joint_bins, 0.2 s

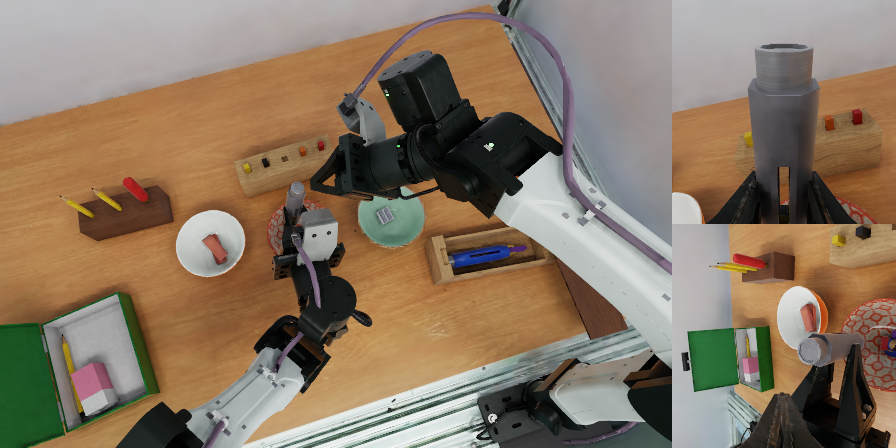R joints 23 97 88 -40 -35 43, 373 -47 244, 28 74 -62, 0 -64 -77, 0. L joints -56 115 54 50 -55 3, 380 -7 137, 99 -1 -11, -3 -98 -21, 23. Camera 153 -3 759, 29 -9 -95, -29 -96 0

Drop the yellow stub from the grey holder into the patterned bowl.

131 130 121 138 131 130 0 128 136 126 138 128 130 34
